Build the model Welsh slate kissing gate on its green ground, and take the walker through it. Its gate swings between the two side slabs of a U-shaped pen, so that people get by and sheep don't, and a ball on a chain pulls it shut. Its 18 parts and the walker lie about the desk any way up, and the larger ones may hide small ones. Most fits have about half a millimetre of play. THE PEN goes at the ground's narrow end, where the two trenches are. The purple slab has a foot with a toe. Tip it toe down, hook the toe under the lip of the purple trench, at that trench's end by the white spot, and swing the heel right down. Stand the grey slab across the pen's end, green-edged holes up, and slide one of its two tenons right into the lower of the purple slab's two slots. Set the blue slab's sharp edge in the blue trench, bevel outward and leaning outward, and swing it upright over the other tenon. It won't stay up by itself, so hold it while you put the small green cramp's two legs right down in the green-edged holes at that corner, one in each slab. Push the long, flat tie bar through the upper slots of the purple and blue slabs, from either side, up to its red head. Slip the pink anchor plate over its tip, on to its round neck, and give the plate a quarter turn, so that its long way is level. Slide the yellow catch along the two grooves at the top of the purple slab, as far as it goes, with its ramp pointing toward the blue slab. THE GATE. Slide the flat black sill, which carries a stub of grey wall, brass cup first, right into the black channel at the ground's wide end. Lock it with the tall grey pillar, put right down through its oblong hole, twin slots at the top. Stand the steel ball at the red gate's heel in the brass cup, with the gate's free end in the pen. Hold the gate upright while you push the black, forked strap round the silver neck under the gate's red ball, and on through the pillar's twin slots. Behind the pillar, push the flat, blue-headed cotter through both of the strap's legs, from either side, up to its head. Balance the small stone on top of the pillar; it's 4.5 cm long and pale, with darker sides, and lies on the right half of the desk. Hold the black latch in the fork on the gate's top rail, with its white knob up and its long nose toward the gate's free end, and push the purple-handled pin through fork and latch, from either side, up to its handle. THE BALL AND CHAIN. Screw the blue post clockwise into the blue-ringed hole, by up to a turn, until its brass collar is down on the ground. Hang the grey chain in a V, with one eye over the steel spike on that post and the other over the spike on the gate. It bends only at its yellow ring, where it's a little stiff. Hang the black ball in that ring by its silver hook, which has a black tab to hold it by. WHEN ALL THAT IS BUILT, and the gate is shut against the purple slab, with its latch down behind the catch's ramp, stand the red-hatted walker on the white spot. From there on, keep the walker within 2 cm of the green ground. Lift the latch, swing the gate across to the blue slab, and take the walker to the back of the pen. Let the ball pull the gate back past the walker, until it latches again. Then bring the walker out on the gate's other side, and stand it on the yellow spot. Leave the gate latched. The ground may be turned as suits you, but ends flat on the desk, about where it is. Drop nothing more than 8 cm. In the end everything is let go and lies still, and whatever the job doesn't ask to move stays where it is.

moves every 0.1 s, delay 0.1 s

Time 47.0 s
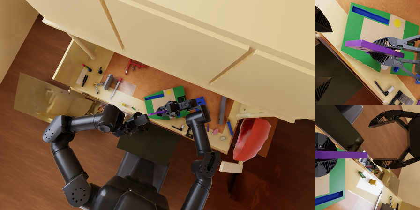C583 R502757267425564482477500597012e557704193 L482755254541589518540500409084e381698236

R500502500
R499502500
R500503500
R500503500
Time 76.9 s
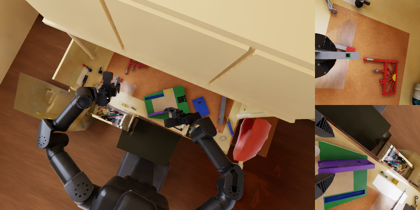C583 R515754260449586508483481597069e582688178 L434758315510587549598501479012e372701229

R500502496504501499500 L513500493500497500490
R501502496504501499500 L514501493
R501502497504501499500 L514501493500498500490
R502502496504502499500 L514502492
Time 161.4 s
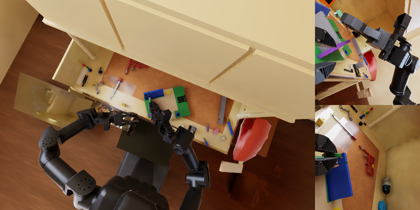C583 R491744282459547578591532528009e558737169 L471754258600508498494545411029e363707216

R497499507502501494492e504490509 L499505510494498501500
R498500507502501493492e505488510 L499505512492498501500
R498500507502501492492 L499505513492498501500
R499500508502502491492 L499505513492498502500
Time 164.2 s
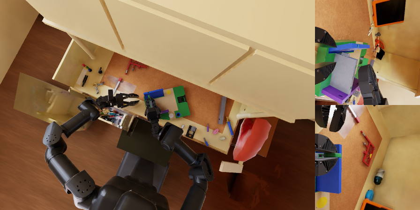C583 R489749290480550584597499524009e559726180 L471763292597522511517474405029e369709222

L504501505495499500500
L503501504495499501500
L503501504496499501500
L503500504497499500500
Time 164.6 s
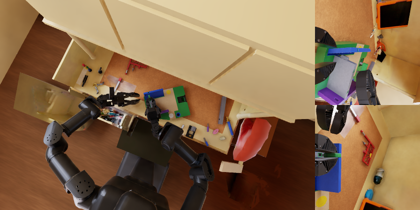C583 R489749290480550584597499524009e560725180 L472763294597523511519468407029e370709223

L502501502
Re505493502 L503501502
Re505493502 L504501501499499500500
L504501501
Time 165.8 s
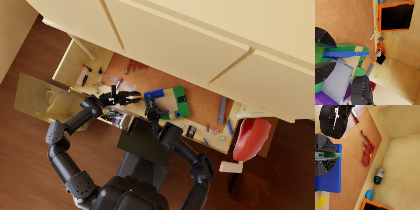C583 R489749290480550584597499524009e561723181 L474764296596524512520465409029e372710225

L503500501499500500500
L503501502
L502501501
hold
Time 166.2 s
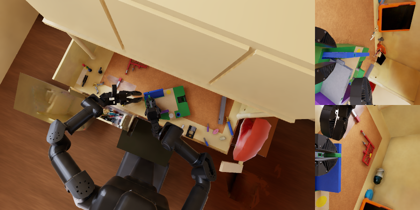C583 R489749290480550584597499524009e562722181 L475764297596524512520464409029e373711226

hold
hold
hold
hold
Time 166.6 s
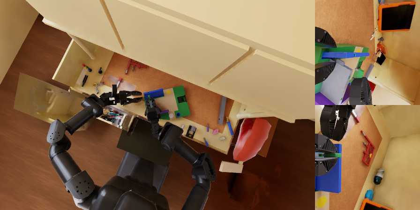C583 R489749290480550584597499524009e562722181 L475764297596524512520464409029e373711226

hold
L504501500
L507502500
L508502501
L506502501
L506502501
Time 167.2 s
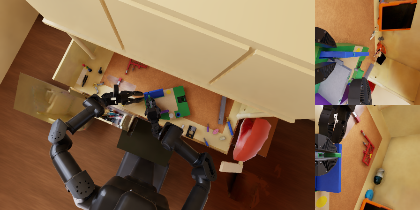C583 R489749290480550584597499524009e562721181 L478765297596524512520463409029e374712226

L505501501
L504501501
L504502501
L504502500
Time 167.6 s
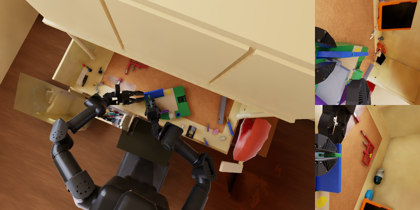C583 R489749290480550584597499524009e562721181 L480765297596524512520463409029e375712227

L504502500
L503502500
L503502500
L503502501
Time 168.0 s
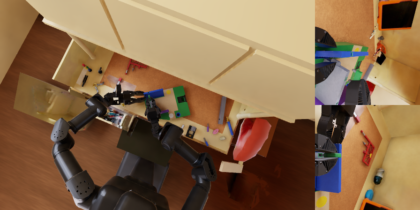C583 R489749290480550584597499524009e562721181 L482765297596524512520463409029e376713227

L503501501
L502501500
L502502500
L503502500
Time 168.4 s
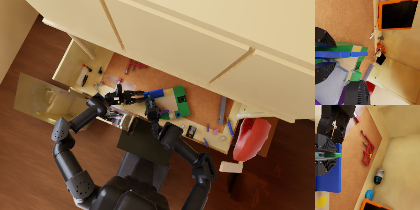C583 R489749290480550584597499524009e562721181 L483765297596524512520463409029e377713228

L504502501
L503502501
L503501500
L501501500500499501471
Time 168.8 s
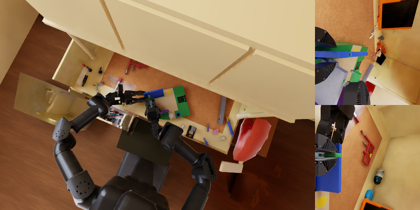C583 R489749290480550584597499524009e562721181 L484766297596524512520463409029e378714228

L501501500500499501471
L500501500500500501480
L500501500500500500489
L499501500500500500488
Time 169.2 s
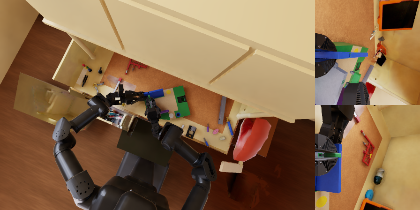C583 R489749290480550584597499524009e562721181 L485766298596524513521464409012e378714228

L499501499500500500488
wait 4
L500500499501500500490
L500500499502500501490
L500500498503500501490
L500500498503500501490
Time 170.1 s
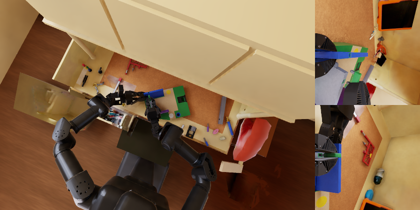C583 R489749290480550584597499524009e562721181 L485766297596525514522465409012e378714228

L500500498503500501490
L500500498503500501490
L500500498503500501490
L500500498503500500490
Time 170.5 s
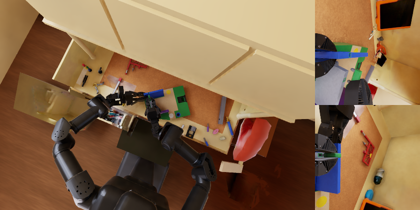C583 R489749290480550584597499524009e562721181 L485766297596525515522469407012e377713228

L500500498503500500490
L500500498503500501490
L500500498503500501490
L500500498503500501490
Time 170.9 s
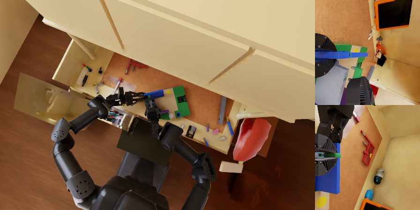C583 R489749290480550584597499524009e562721181 L485766296595525516523473406012e376713227

L500500498503500501490
L500500498503500501490
L500500498503500501490
L500500498503500500490
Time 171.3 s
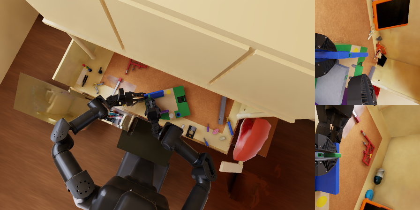C583 R489749290480550584597499524009e562721181 L485765296595526517523477405012e376713227

L500500498503500500490
L500500498503500501490
L500500498503500501490
L500500498503500501490
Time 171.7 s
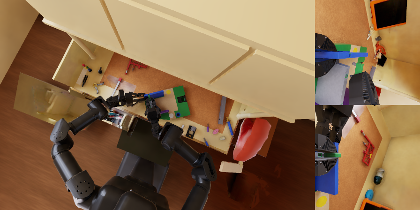C583 R489749290480550584597499524009e562721181 L485765296595525518523481405012e375713226

L500500498503500501490
L500500498503500501490
L500500498503500501490
L500500498503500500490
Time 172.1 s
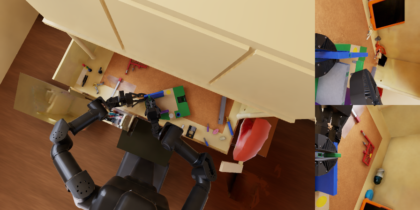C583 R489749290480550584597499524009e562721181 L485765295595526519524485404012e375713226

L500500498503501500490
L500500498503501501490
L500500498503500501490
L500500498504500501490
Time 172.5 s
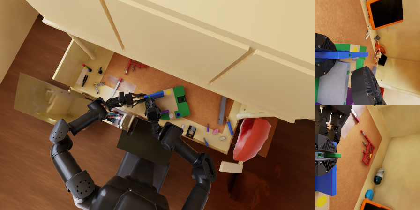C583 R489749290480550584597499524009e562721181 L485765294595526520523489403012e374713226

L500500498503500501490
L500500498503500501490
L500500498503500501490
L500500498503500500490
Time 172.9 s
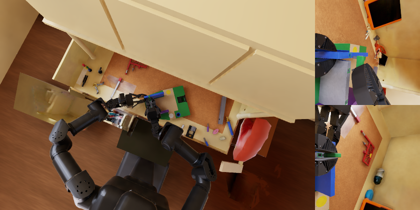C583 R489749290480550584597499524009e562721181 L485765294594526521523494403012e374713225

L500500498503500500490
L500500498503500501490
L501500498503500501490
L501500497503500501490
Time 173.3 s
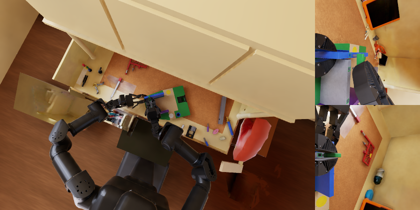C583 R489749290480550584597499524009e562721181 L485765293594526522524498403012e373713225

L500500498
hold
hold
hold
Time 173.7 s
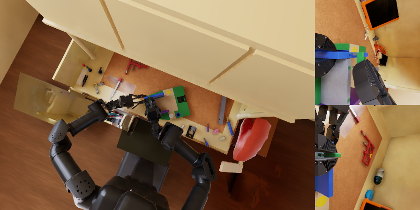C583 R489749290480550584597499524009e562722181 L485765293594526523524500403012e373712225

R500499499501500501492
R500498498503500502492
R499500496503500501492
R499503496502500501492
R499502498
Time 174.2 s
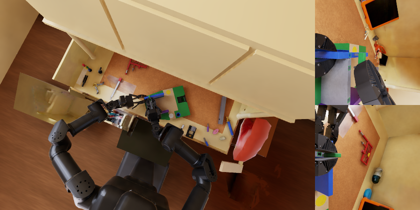C583 R490749290480547586597500523009e563723180 L485765293594526523524500403012e373712225

R499502498
R498500499
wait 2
R498501498
R497501498
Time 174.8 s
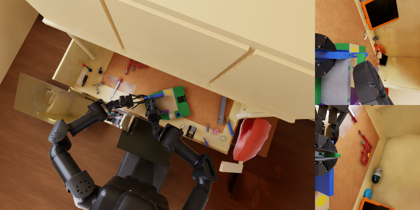C583 R490749289480546586597500523009e563723179 L485765293594526523524500403012e373712225

R498502499
R499502500
R499503499
R499503499
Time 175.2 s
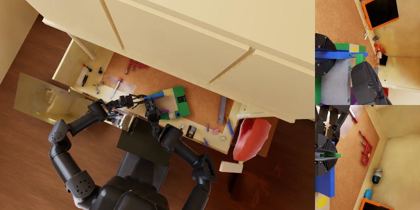C583 R489750289480546586597500523009e563724179 L485765293594526523524500403012e373712225

R500503500
R500503500
R500503500
R500503500
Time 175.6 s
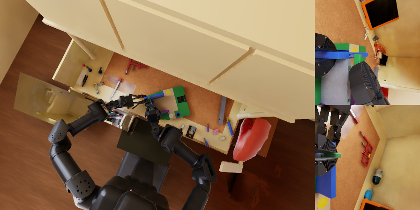C583 R489751289479546586597500523009e563724179 L485765293594526523524500403012e373712225

R501503501e502496502
R500504501e502496502
R500504500
R500504499
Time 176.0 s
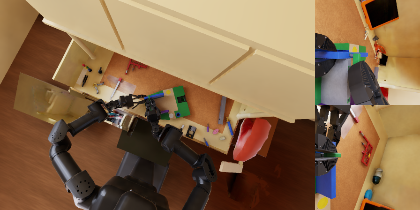C583 R489751289479546587597500523009e563723179 L485765293594526523524500403012e373712225

R500504499
R500504499
R500504499
R500504499
R499502499
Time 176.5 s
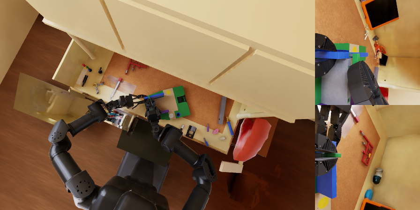C583 R489752289480546587597500523009e563723179 L485765293594526523524500403012e373712225

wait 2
R500500500
hold
R500499500499499500514
R500499500499499500511
R501498501500500500508
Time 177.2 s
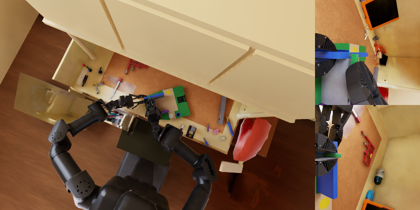C583 R489753289479547586597500524013e563723179 L485765293594526523524500403012e373712225

R502496503
R502496503
R502496502
R501497502
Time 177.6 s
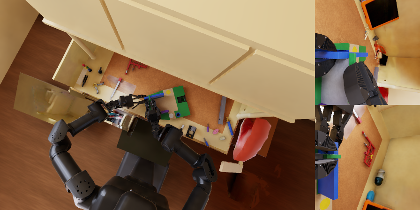C583 R489753289479547585597500524018e563723179 L485765293594526523524500403012e373712225

R501498501
hold
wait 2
R501498498 L500500500500500500514
R501497495 L500500500500500500511
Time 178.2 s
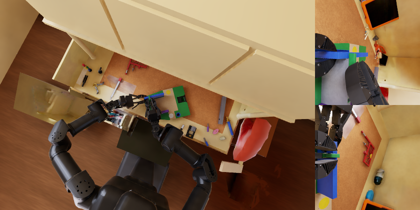C583 R489752289479547586597500524018e564723179 L485765293594526523524500403012e373712225

R501497493 L500500500500500500509
R500499493 L500498503
R500500494 L500498503
R500500494 L500498503
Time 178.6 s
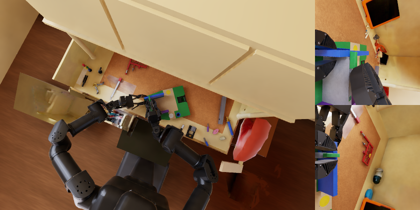C583 R490750287479546586597500523018e565723178 L485765292594527522523500403022e373712225

R501500495 L500498502
R500500495 L500498501
R500501495
R500501496
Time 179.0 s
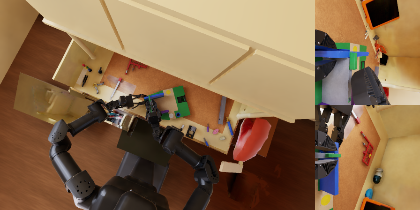C583 R490749286479546586597500523018e566723178 L485765293594526522523500403022e373712225

R501501496
R500501496
R500501496
R500501496
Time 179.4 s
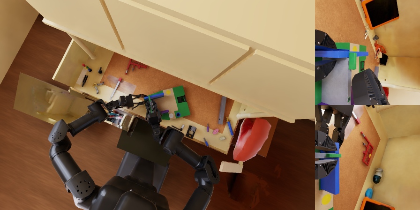C583 R490749285479546586597500524018e566723177 L485765293594526522523500403022e373712225

R500501496
R500501496
R500501495
R501501496
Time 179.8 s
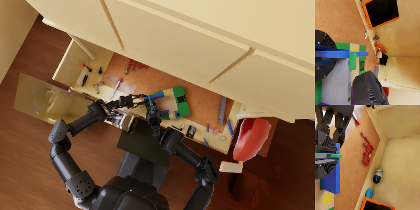C583 R490748284479546586597500523018e567722177 L485765293594526522523500403022e373712225

R500501496
R500501496
R500502497
R500502498
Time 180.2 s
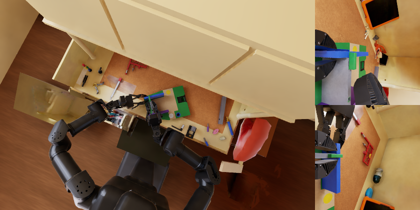C583 R491748283479546586597500523018e567722176 L485765293594526523523500403022e373712225

R500502498
R500502498
R500502498
R499502499
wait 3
L495499499
L489497498
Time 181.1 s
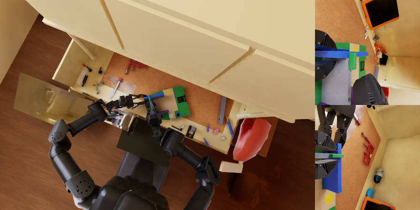C583 R491748283479547586597500524018e567723176 L485765293594526523523500403022e373712225

L489498498
L489499496
L488498495
L486498496
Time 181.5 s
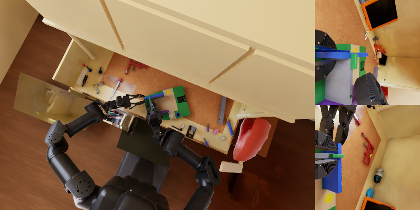C583 R491748283479547586597500524018e567723176 L480763292594526523524500403022e370710223

L487498495
L486499495
L490500496
L490501498497498502508
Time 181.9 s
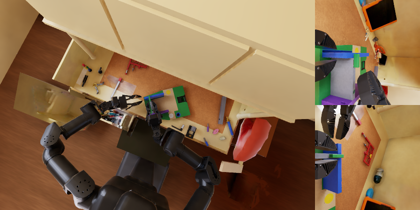C583 R490748283479547586597500524018e567723176 L475762291594526523524500403022e366707221

L488501499495495505508
L486499501495494506506
L488497503495494506500
L488500505494493508500
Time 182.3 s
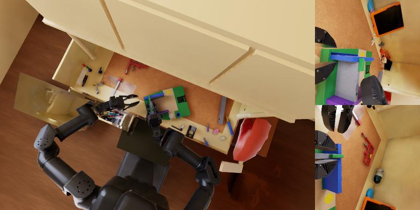C583 R490748283479547586597500524018e567723176 L469762291590534528531496405029e362703219

L490499505494494507500
L491498506495494506500
L489500507495494506500
L489500507495494506500
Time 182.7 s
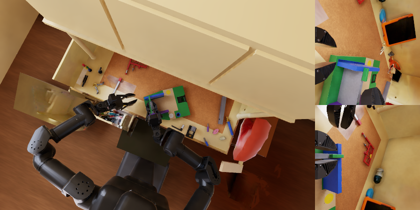C583 R490748283479547586597500524018e567723176 L464763294582546533541491409029e360698217

L491500507497496505500
L492499506497496504500
L489500508496495505500
L488500509496495505500
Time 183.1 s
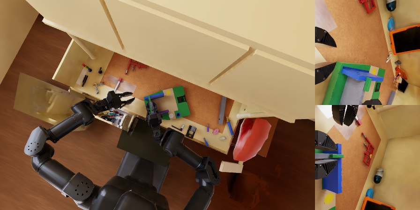C583 R490748283479547586597500524018e567723176 L460763297576554536549489413029e359696217

L489499509496495505500
L492500506498497504500
L492499507498497503500
L489501507496496504500
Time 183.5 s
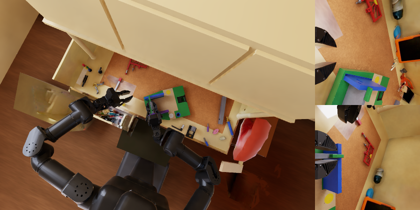C583 R490748283479547586597500524018e567723176 L456763300570561537554488417029e360695218

L488499510497495505500
L489499510497495505500
L491500507497496504500
L491499507497496504500
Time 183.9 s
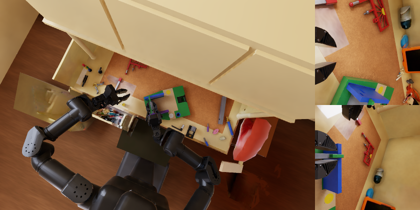C583 R490748283479547586597500524018e567723176 L451764303563568538561488422029e360694219

L490500508496496504500
L489499509497496504500
L488499509497495504500
L490499508497496504500e505505505
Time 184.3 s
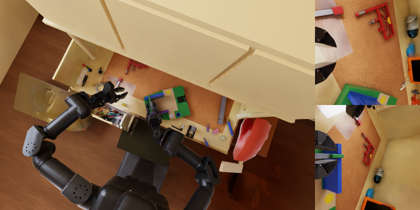C583 R490748283479547586597500524018e567723176 L446764306556573538566488426029e362694220

L490499508497496504500e506506506
L488501508496495504500
L487502507495495505500
L489499508496495505500
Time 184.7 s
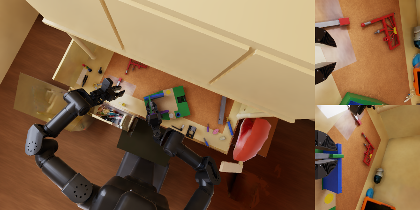C583 R490748283479547586597500524018e567723176 L441764309548579538572488432029e364695222

L492497508497496504500
L491498507497496504500
L490499507496495505500
L489500507496495505500
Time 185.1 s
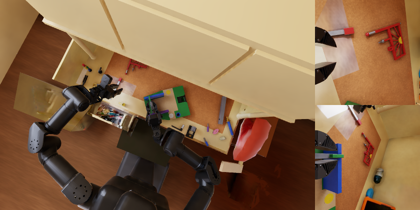C583 R490748283479547586597500524018e567723176 L436764311540584536577490437029e367695226

L491499507496495504500
L493499505497497503500
L495499505498497503500
L494501505497495504500
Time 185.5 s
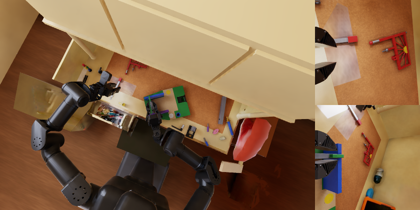C583 R490748283479547586597500524018e567723176 L432764313533588534581492442029e371695229

L494501505496495504500
L494501505496496504500
L495501504497496504500
L498501502498498502500
